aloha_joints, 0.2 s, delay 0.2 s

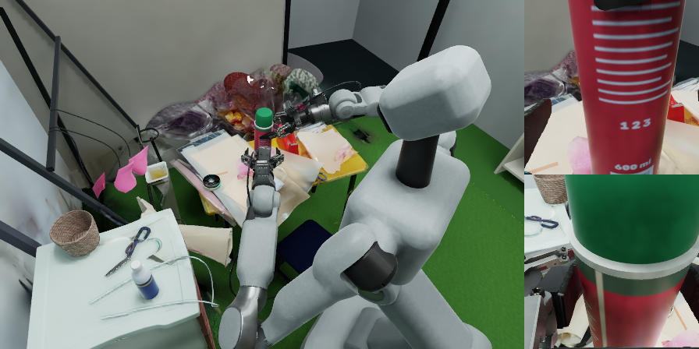R joints 4 11 -40 124 84 -17 -1, 515 -99 413, 67 66 -34, 70 -71 0, 65. L joints 31 -53 20 -118 -50 24 -8, 507 -96 343, 63 -75 -20, -77 -64 0, 99. Camera -47 593 1135, 43 -54 -73, -78 -63 0
[0.539, -0.922, 0.354, -2.065, -0.865, 0.420, -0.135, 0.99, 0.075, 0.189, -0.704, 2.158, 1.465, -0.302, -0.021, 0.65]

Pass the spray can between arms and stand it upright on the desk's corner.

[0.548, -0.805, 0.313, -2.181, -0.958, 0.437, -0.164, 1.00, 0.117, 0.131, -0.661, 2.162, 1.542, -0.353, 0.010, 0.24]
